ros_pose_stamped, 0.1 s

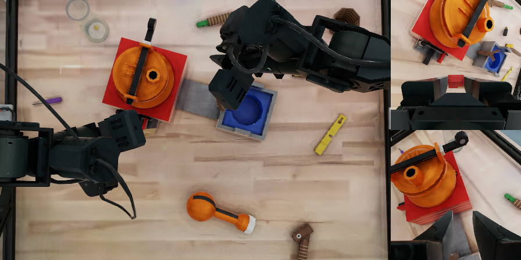R 156 -35 207, 20 65 -73, 83 -52 -23, 18. L 19 143 182, 21 -45 -87, 22 -84 49, 25. Camera -4 4 865, 4 1 -100, -1 -100 -1
right_pose: {position: {x: 0.1556, y: -0.0345, z: 0.2069}, orientation: {x: -0.833, y: -0.415, z: -0.253, w: 0.264}}
right_gripper: {position: 0.0182}
left_pose: {position: {x: 0.0188, y: 0.1434, z: 0.1820}, orientation: {x: 0.957, y: 0.135, z: 0.072, w: 0.246}}
left_gripper: {position: 0.0253}

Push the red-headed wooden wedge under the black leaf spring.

right_pose: {position: {x: 0.1482, y: 0.0200, z: 0.2044}, orientation: {x: -0.783, y: -0.494, z: -0.274, w: 0.261}}
right_gripper: {position: 0.0173}
left_pose: {position: {x: 0.0701, y: 0.1636, z: 0.2079}, orientation: {x: 0.941, y: 0.028, z: 0.244, w: 0.234}}
left_gripper: {position: 0.0000}
